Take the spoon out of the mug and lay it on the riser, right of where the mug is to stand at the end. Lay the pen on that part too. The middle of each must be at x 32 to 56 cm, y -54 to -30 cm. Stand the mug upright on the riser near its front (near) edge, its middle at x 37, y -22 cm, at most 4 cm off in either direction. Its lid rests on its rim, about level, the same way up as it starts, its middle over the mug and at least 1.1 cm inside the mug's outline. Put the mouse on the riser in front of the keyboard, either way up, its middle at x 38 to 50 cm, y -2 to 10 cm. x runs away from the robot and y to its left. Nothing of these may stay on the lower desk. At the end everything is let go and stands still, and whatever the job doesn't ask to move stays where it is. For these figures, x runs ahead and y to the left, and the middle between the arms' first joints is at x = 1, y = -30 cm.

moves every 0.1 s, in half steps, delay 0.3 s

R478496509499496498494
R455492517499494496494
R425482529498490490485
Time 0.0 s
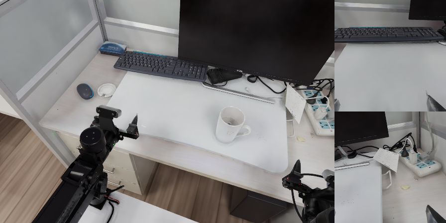C552 R606649314535505593593513464088 L462652370529515594595489472088

R409468535501490487488
R394460541503488486480
R390456542504490488486
R385454546504488488479
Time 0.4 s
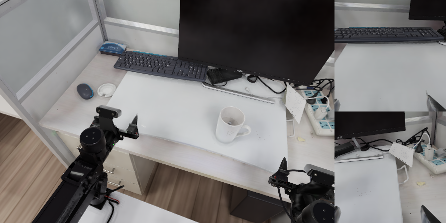C552 R594650319526509596596508473075 L462652370529515594595489472088

R381456548505486490486
R392462542503486492483
R405468537502488493489
R437478524500492494491
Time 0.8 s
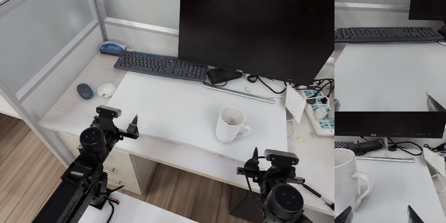C552 R571645328516509598599497484049 L462652370529515594595489472088

R459484516500494496500
R484490508
R495492504
R498492501
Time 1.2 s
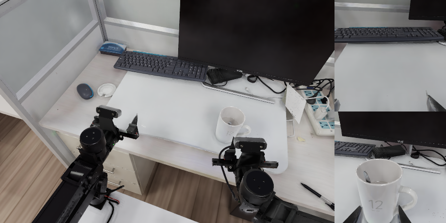C552 R554641334508509599599492492033 L462652370529515594595489472088

R498492501
R500492500
R500492500
R500494500
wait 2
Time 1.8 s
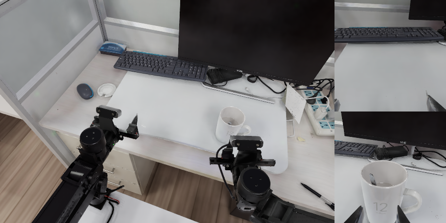C552 R553640335508509599599491493033 L462652370529515594595489472088

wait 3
R493498520500492494500
R487498539501484485500
R483500556500478483500
R481502561500478483500
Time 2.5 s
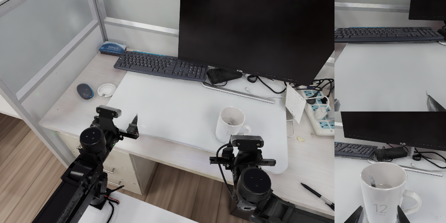C552 R553639336508508599599491493033 L462652370529515594595489472088

R484502553500484489500
R489504543500490496500
R494504524500496500485
R495506508500496500486
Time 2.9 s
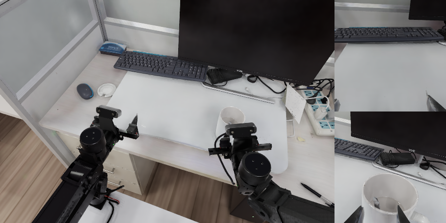C552 R552639344500508600598482502033 L462652370529515594595489472088

R496506501500498500474
R499504503500498500481
R499504503500498500493
R499504503500498500494
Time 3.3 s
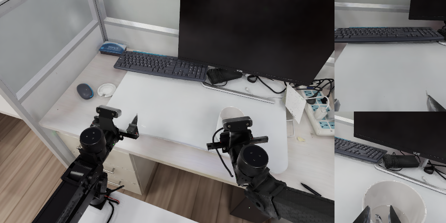C552 R550640350497508600598480505013 L462652370529515594595489472088

R498478501498498501494
R497452499497498499494
R499406498
R499386498
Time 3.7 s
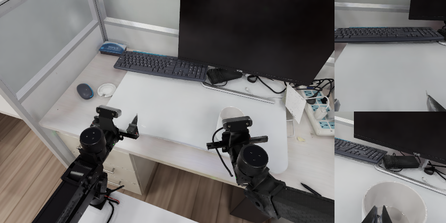C552 R550639350497508600598480505006 L462652370529515594595489472088

R499382496
R500398496495498498494
R501436497494500496494
R499460498495500498495
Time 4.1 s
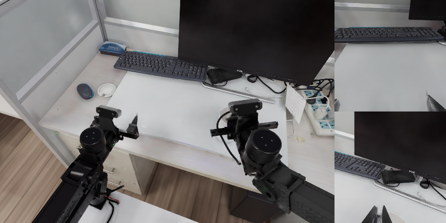C552 R550619350496506600598482505006 L462652370529515594595489472088

R499490498495500498495
R500500500
R500506500
hold
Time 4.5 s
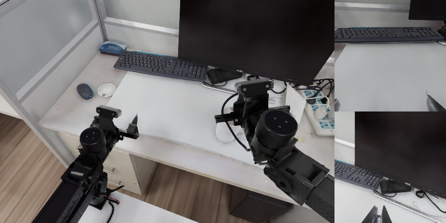C552 R550605350496507600598481505006 L462652370529515594595489472088

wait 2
R508502503492506512495 L481506518490492497500
R517502506487514522495 L462514536480484497500
R535504512475526542495 L434516562467472491500
R547510516466536556495 L416514582461466487500
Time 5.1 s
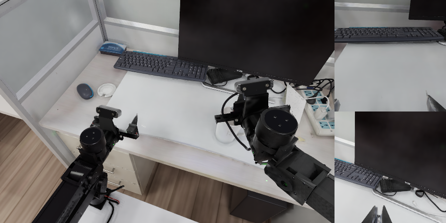C552 R550605350496509600598481505006 L461653370528516595596489473088

R555514515460542564495 L401518594454460486500
R557520515458546570495 L401520598452458486500
R556522513456546570495 L396526598450456487500
R553522510455546573495 L393534595446454487500
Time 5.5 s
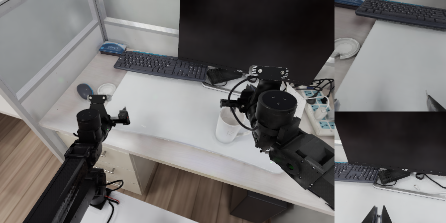C552 R557604353508524597599506490006 L446659382509540591598481498088

R552524508455544573495 L391538591444452487500
R550524507455544573495 L394540586444452487500
R547530505455546573495 L402538574446456488500
R546536504454546571495 L410536562449460490500
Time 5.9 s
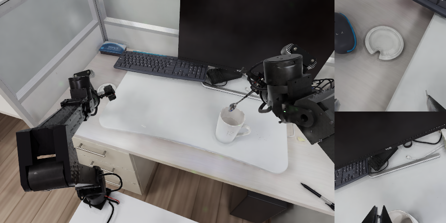C552 R567605357518553583581540457006 L426665401491569572592479532088

R544550502454548569495 L438526539463472493500
R543560501454550569495 L462520517473480496500
R539588500455554567495 L484508502486490497500
R537608501455556562495 L492502497493494498500
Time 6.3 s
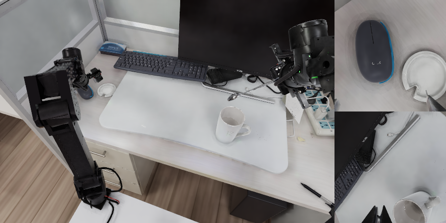C552 R577608360510578562541553426006 L408671417481588544579488560088

R527630504462554551495 L497500493
R523644504466552541495 L499498496
R520644507472550534495 L499500496
R521636511476550533495 L497500497
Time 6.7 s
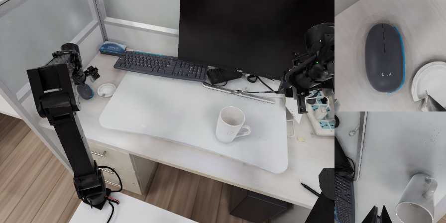C552 R586625361494592538493537407006 L405673418480592535575492566088

R521638511475548531495
R518642508475546531495
R510612505483532522495
R503582503492518514495
